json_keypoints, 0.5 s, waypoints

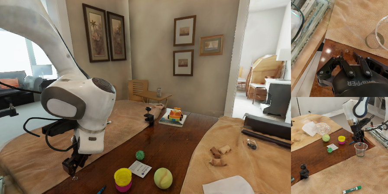R 292 34 55, -23 36 -90, 87 50 -2, 42. Camera 204 -449 435, 63 73 -27, 75 -66 -1
{"arm": {"points": [320.0, -9.1, 163.8, 265.3, 18.4, 56.1, 318.9, 49.5, 54.6]}}

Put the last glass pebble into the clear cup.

{"arm": {"points": [309.6, 6.8, 124.7, 256.8, 36.3, 16.6, 310.1, 67.2, 16.6]}}
